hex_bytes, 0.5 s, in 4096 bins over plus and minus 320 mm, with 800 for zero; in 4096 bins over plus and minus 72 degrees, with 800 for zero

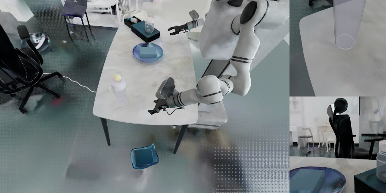R 237 598 1062, -95 26 -14, -14 1 99, 64. L 62 596 331, -50 82 28, 48 0 88, 64. Camera 700, 2 83 55, 100 -2 0

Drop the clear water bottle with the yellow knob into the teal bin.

800800800800800800000A128037EC7AD7D781E000
